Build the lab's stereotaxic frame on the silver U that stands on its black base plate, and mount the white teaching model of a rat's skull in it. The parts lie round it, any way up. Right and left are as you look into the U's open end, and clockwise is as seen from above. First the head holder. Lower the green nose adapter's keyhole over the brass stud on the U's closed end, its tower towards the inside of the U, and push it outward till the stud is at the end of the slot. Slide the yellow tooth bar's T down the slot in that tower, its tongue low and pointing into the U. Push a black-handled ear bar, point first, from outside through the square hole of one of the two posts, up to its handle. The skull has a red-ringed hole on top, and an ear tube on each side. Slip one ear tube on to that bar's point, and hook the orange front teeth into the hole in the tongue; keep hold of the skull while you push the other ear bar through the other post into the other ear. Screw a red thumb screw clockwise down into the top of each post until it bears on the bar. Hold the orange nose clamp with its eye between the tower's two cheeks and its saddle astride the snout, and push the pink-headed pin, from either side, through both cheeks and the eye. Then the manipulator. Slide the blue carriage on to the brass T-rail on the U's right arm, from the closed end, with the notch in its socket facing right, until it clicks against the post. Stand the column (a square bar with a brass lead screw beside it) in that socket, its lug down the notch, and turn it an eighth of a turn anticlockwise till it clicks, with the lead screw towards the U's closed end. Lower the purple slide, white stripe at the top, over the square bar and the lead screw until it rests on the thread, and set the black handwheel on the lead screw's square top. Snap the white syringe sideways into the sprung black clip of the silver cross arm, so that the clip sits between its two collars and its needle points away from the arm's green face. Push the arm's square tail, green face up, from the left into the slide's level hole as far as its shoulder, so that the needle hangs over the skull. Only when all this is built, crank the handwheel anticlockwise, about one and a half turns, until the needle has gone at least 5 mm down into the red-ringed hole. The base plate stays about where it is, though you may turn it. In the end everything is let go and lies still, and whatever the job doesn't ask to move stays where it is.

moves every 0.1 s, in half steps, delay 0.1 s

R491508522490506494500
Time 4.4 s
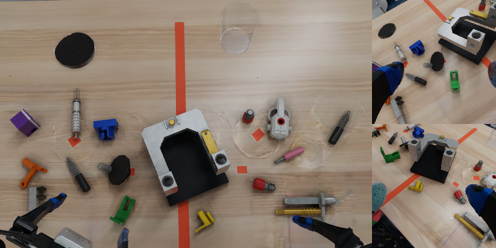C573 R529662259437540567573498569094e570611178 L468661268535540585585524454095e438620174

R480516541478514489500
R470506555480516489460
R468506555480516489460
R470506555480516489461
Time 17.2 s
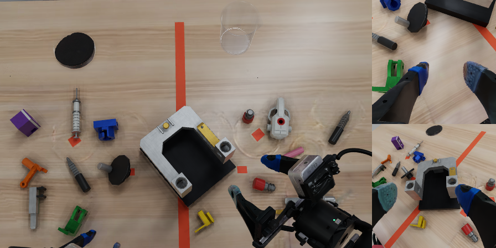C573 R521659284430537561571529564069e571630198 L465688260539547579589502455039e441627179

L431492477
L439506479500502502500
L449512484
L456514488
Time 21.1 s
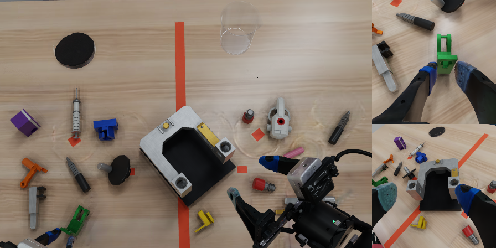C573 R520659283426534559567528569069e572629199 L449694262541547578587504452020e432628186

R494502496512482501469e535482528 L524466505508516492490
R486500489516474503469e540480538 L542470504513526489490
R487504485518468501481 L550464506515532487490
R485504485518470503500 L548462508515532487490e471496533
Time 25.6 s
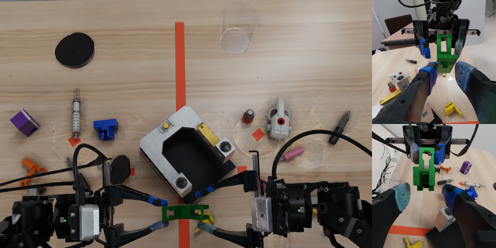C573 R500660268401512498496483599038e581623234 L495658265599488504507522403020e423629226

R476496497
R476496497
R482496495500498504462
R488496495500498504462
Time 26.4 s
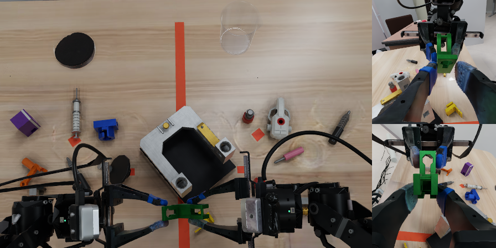C573 R497661268401512498496483598020e580624234 L495658265599488505507522403020e423629226

R492496498
R494496500
R496496500
R498496500
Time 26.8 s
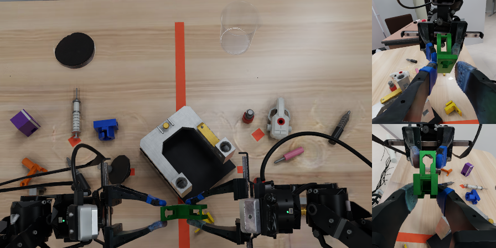C573 R497661268401511498496483599020e579624234 L495658265599489504507522403020e422629226

hold
R498496500
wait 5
L498500504500498500518
L494500506500498502518
L494502504502498502515
R506512500498500494490
R508512500498500494490 L480500499e489486512
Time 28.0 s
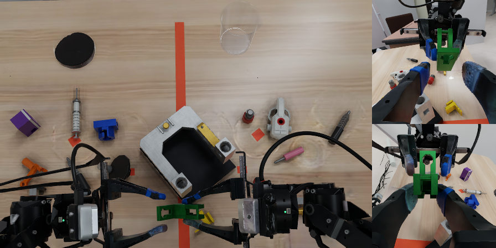C573 R495659268400508498497483598020e579625234 L495658265599489505507522403036e422629226

R506508500 L464500496502502498500e483478513
R504506500 L454504498
R502504500 L454506500
R501496514494510490490 L442502509503490512500
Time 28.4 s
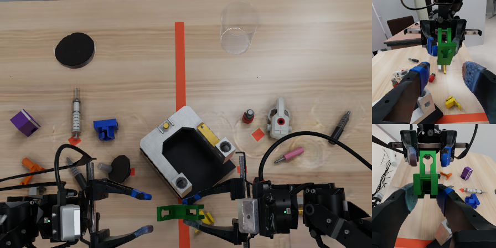C573 R496659268400509498496483599020e579624234 L489658265599487505508522403037e419626227

R499488528487520479490 L429496517505478522500
R499482520493514488490 L451492512505484514500
R497494516492512490490 L458492508505486514533
R499508526487520481490 L445492516507480520533
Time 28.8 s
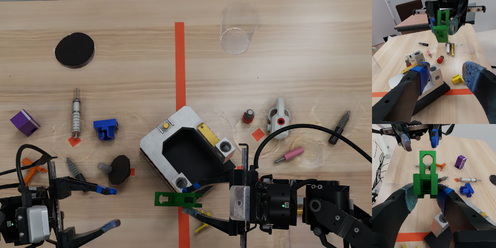C573 R495659272402520507505490599020e581623233 L477658268599499515515526405043e414619224

R499502520493514488490e508486508 L454492510505486514520
R497502520493514488490e506488510 L456494510505486514500
R499512528487520479490 L443492515507480518500
R499504520493514486490 L454494510505486516500
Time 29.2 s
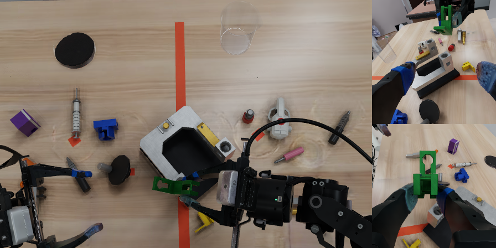C573 R495662277407532517517497598020e582622234 L468657271596509528524532408069e410613220

R495504522495514488490 L484498501502496506500
R495510532489522481490 L502498498
R492512538487526479490
R486510535487524481490
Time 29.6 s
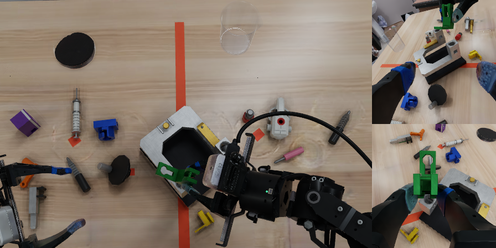C573 R497666283416548527531502595020e581622235 L463657271594514532526534410069e409609218

R488512536487524481490
R488514536487524481490
R488514536487524479490 L502498500500502500500
R488516538487524479490
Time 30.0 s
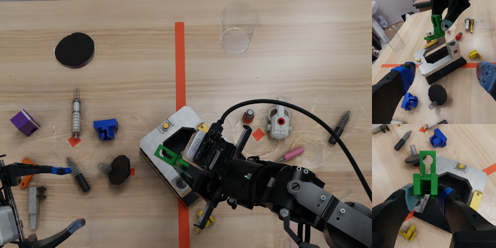C573 R496670290431563535549505587020e576625239 L463657272594514532526534410069e409609218

R490518538487524479490
R492522538487526479490
R492522536487526479490
R492522536487524479490
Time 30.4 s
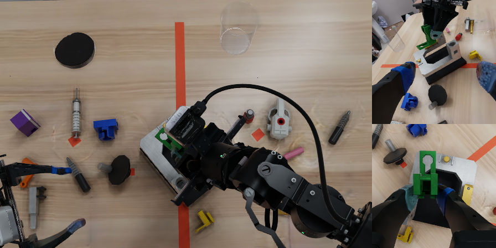C573 R496675297449576539565505576020e568629245 L463657272594514532526534410069e409609218

R493512522493514488490
R495512520494512490490
R497518520493514488490
R493516520493512488490
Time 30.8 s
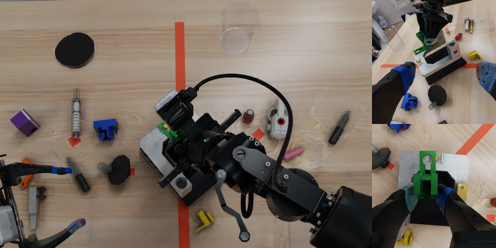C573 R496679302462584539574503567020e561630250 L463657272594514532526534410069e409609218

R495510512494508492490
R496508508
R496512504 L500500500
R496514504500502498490
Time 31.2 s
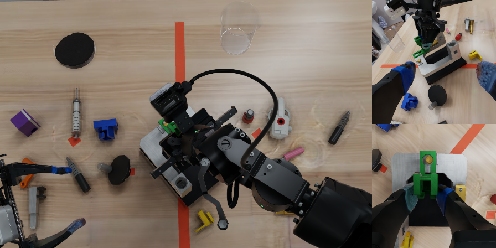C573 R496682304468587538578501563020e557630252 L463657272594514532526534410069e409609218

R496514502
R494514500498500498490 L500500498498502500500
R496512500
R492504498e490508494
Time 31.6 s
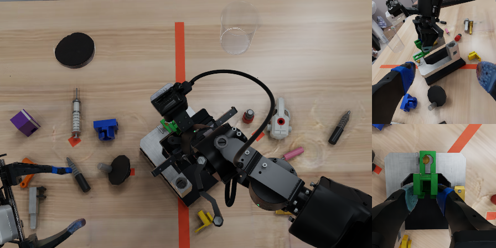C573 R496685305470588538579500562020e555631252 L463656272594514531525534409069e409609218

R494500500e494508494
R492500496
R494498498
R494498498
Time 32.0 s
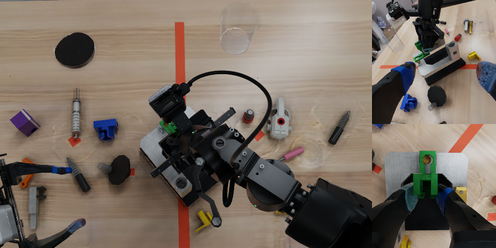C573 R496685305470588538578500562020e555632252 L463656271594514531525534409069e409609219

R496500498
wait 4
R500506500
R500512500
R502512500
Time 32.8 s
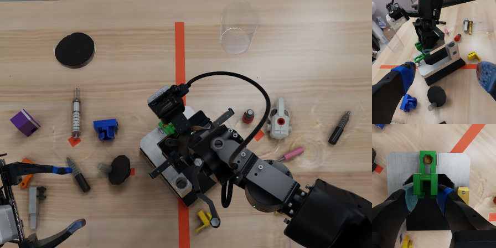C573 R495686304470588537578500562020e554632251 L463656271594514531525533409069e409609219

R502508498
R500506498
R500506498
R502508498
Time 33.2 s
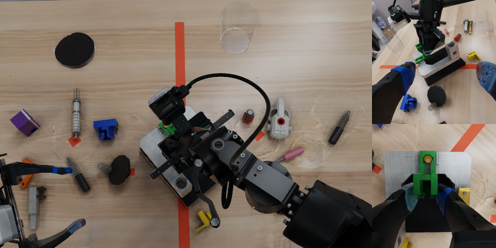C573 R495687304470588537578500562020e554632251 L463656271594514531525533409069e409609219

R502510496
R502510496
R502510496
R502510496
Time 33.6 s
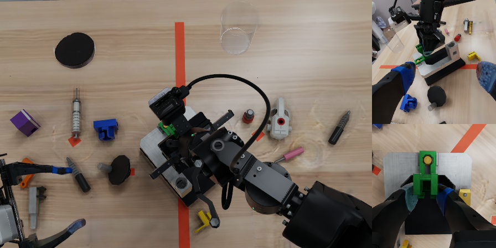C573 R495688305470587538578500562020e554633251 L463656271594514531525533409069e409609219

R502510496
R502508498
R502506498
R502504498
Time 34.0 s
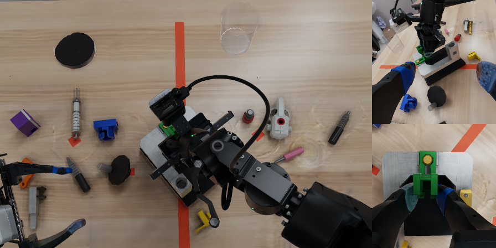C573 R495689305470587538579500562020e553633251 L463656271594514531525533409069e409609219

R502504498
R502504498
R502504496
R502502498
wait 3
R504502498
hold
hold
R500506496496500500490
R500510496
R502506502
R498500508
R498500508
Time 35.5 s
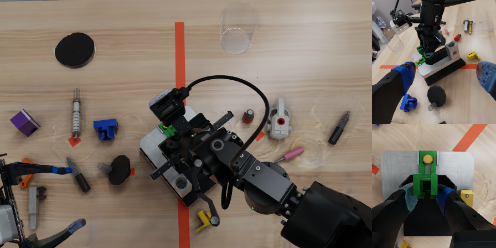C573 R495689305469588537578501562020e553633251 L463656271594514531525533409069e409609219

R498500510
R496500510
R496498510500502502490
R496498510
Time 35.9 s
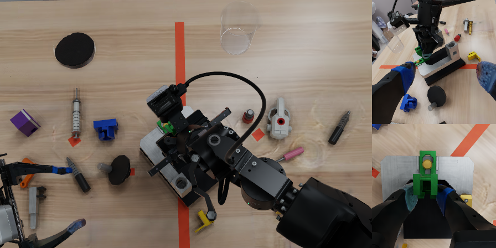C573 R494689306470588537578501562020e552633252 L463656271594514531525533409069e409609219

R493496512
R493496514502502502490
R491496514
R491494514
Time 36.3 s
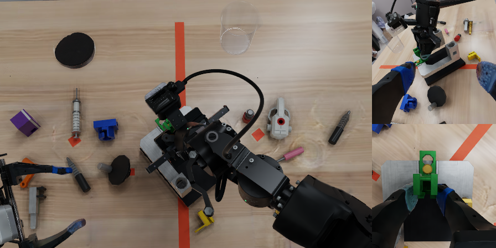C573 R493689307469588537578501562020e550632252 L463656271594514531525533409069e409609219

R495494512
R496494510
R496496508
R498496508
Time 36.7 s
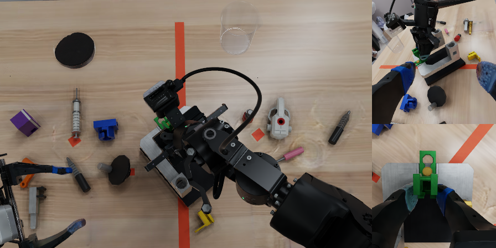C573 R493689307470588536578501562020e550632253 L463656271594514531525533409069e409609219

R498496508
R498496508
R496496508
R498496508
R498496504502500502518
R496498502500500502518
R496496502500500502514
R496496504
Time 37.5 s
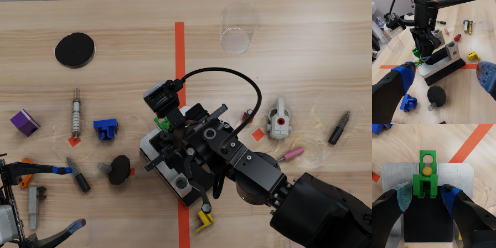C573 R493690307470588536578502562035e550632253 L463656271594514531525533409069e409609219

R504482496500502502500
R513468489
R517458489
R518458491
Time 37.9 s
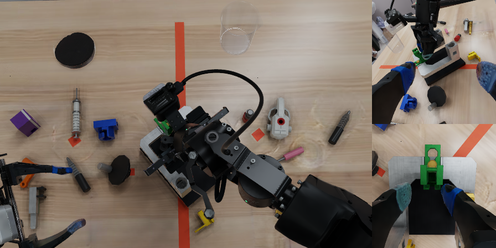C573 R494687304470589534578502562036e553632252 L463656271594514531525533409069e409609219

R527450485508502508500 L510510498496496508500
R539444480511502517500 L522520497489492514500
R549446476513504521500 L528520491487492515500
R529462487511502515500 L514512491492496510500
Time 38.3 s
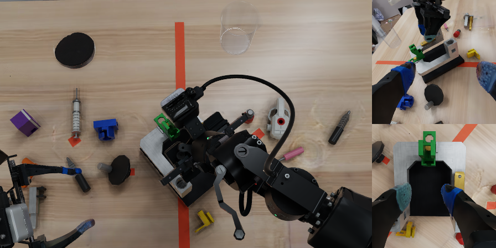C573 R500678300465586537578505562036e562631248 L467659271592521533526531408069e409608218

R527462485509502514533 L516512491492494510460
R535450482511502521533 L518522495487490515460
R551444478515504521520 L527520489485492515466
R531462487511502513500 L516512493492496510484
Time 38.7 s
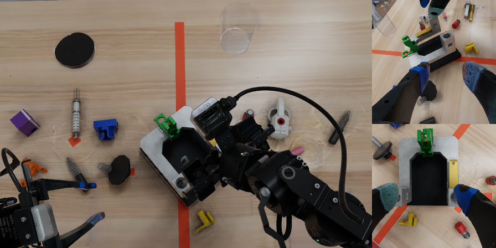C573 R507671295456579543579511561067e573627240 L470663271588532536528527408032e408607217

R527462483509500512500 L516512491492496510494
R535450480511500519500 L518522493487492515500
R551446476513504519500e557444436 L527522487485492515500
R531464485511502513500e532466457 L518514491492494510500
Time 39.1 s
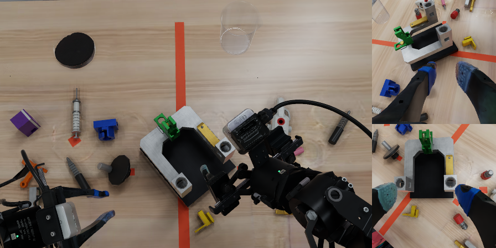C573 R514663290448571548578516561069e583620231 L474666270582543537530523407022e408607217

R529464483509500512500 L518512491492494510500
R537452478511502517500 L522520491487492513500
R551446476515504517500 L531522487485492513500
R529464481510500510500 L520512493492496508500
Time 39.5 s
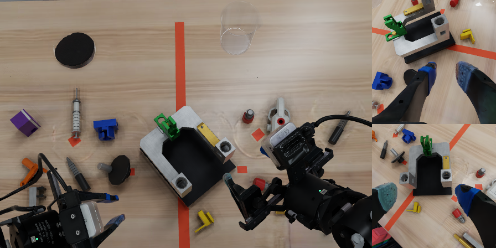C573 R521655286441561553577521561069e590608223 L477670269575554538533519408022e409609217

R531468481508500508500 L520512493492496510500
R535452476511500519500 L520520493487492515500
R549450470513500517500 L532518491487492513500
R529472477506500508500 L520510495494494508500
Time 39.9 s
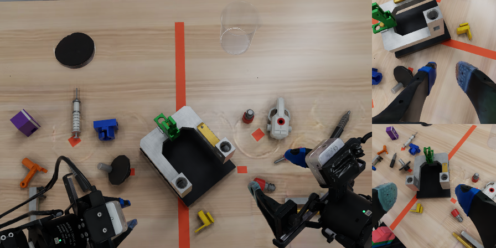C573 R528646282435549558574524562069e593587221 L481674267568563537535516408022e410613219

R529472479506500508500 L520510495492494508500
R535454474511500517500 L520520493487492515500
R549452470511502517500 L530518491487492515500
R533470483508502510500 L520510493492496508500
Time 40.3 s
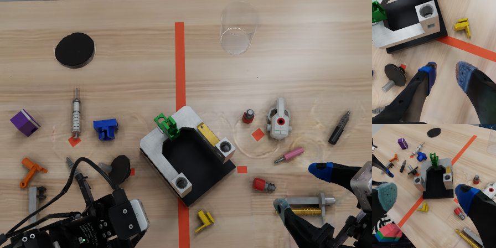C573 R535639275430540560571529564069e590571223 L485678267560572536539513409022e413618220

R514488499 L524516491489494512500
R502492504 L531530489483488523500
R500490506 L547530486479486523500
R500490506 L545530488479486523500
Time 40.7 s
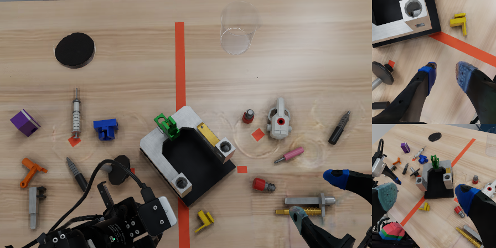C573 R537637274430537561571530563069e589568223 L490682265548582532544509411022e420626224

R500490506 L539532488479488525500
R500492504 L537532490481488523500
R500496502 L522520495489492514500e550530508
L516520495491494514500e542524502
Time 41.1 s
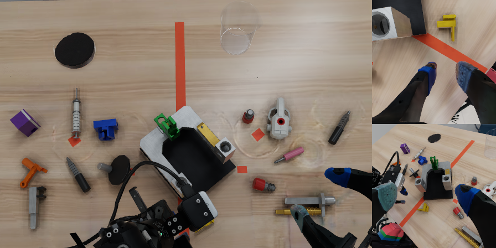C573 R538636274430537561571529564069e588567223 L499688262533592523550504414022e432636230

L516522491489492516500
L520522491487492511500
L512516493492494510500
R500498500 L504516498496496508500
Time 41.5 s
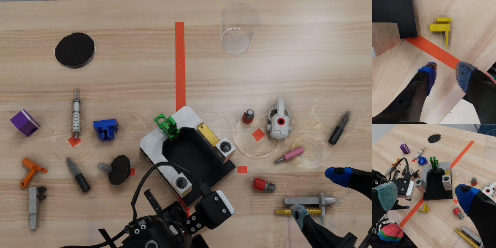C573 R538636274430537561571529564069e588567223 L502692261524595519554503416022e440640231

L504516498
L500518500
L502516500498500502500
R500500500502500500500 L502516498
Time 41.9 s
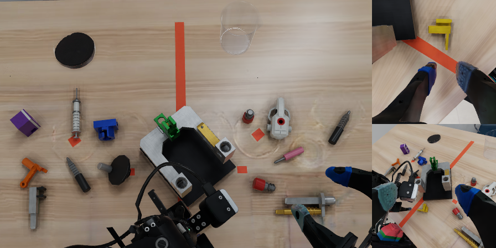C573 R538636274430537561571529564069e588567223 L502694261521596517555503417022e442640232

L504512496
L502506496
L500504496
L500502498
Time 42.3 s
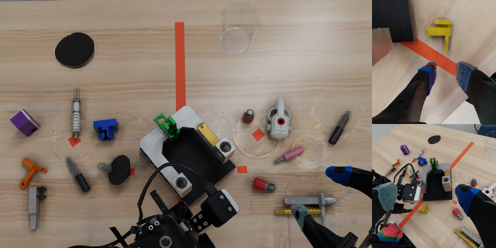C573 R538635275430536562571529564069e588567223 L503696261521596517555503417022e444641232

L500502498
L498502496
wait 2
L504514498498500502500
L508526496
L506520496
L502518498
L504518500
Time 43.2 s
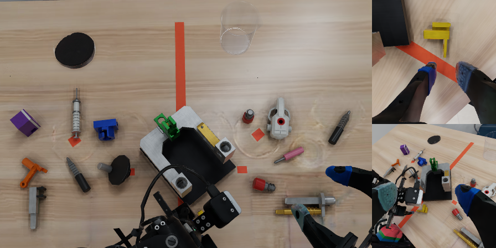C573 R538635275430536562571528564069e588567223 L504699261520597516555503417022e445641232

L504518500
L502510498e509508484
L502510500e509508484
L502512500498496498500
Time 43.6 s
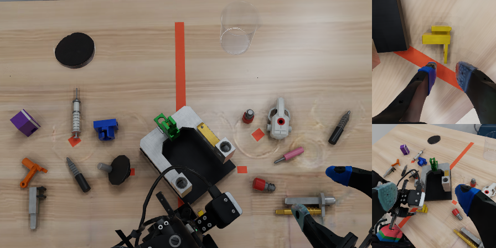C573 R538635275430536562571528564069e588567223 L504702261520597516554503416022e447642231

L502514504
L502512504
L502508502500498500478
L500502500500498500478
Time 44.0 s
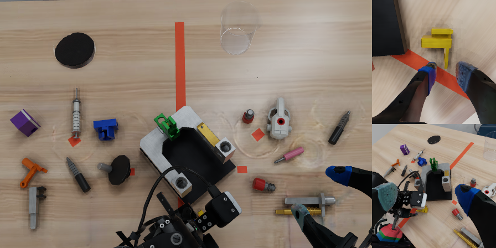C573 R538635275430536562571528564069e588567223 L505705262520597516555503417016e448643230

L502500500500500498490
hold
hold
hold
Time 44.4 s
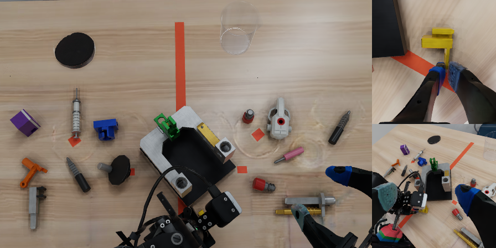C573 R538635275430536562571528564069e588567223 L505705262520597516555503417003e448643230

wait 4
R496500498500498502500e502502500
R480504491500492504500e506514504
R461508482500484510500e512528507
R443510475499476514500e516544507
R433510469501472518500e518558505
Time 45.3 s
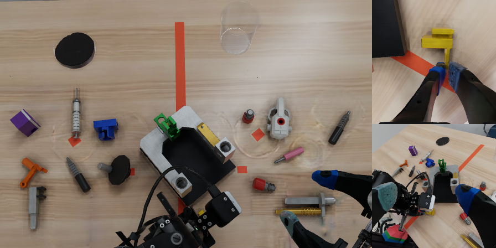C573 R532636272424532556564531570069e590571224 L505705262520597516555502417003e448643230

R428506465505472520500e518570499
R428504463509474520500e514580491
R434500465513478521500e511586478
R443500469515484519500e504588464
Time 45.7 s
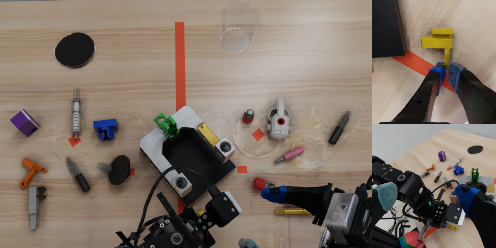C573 R517637265410517541544534583069e593586222 L505705262520597516555502417003e448643230

R455500480517490513500e494586454
R470506491520500507500e485580435
R488518499518510501500e475572423
R502532504514518493500e466560416
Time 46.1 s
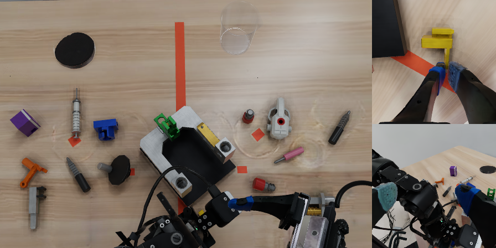C573 R508637261407504537537525590069e592603212 L505705262520597516555502417003e448643230

R519540513513524485500e458544412
R536552512507528476500e452530410
R550560508501530470500e448514414
R558566499495530468500e448502420
